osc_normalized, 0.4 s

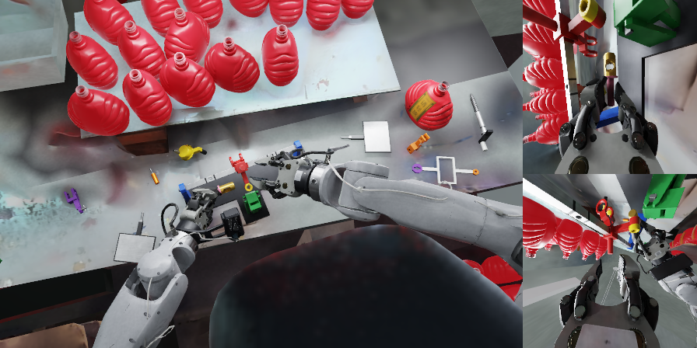R 450 -33 183, 53 68 -51, -85 40 -34, 29. L 459 81 71, 73 -52 -45, -54 -3 -84, 13. Camera 163 35 1042, 31 -8 -95, -26 -97 0

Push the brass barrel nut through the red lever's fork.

[0.044, 0.055, -0.037, -0.001, -0.013, 0.001, 0.51, 0.000, 0.003, -0.004, 0.000, 0.000, 0.000, 1.00]
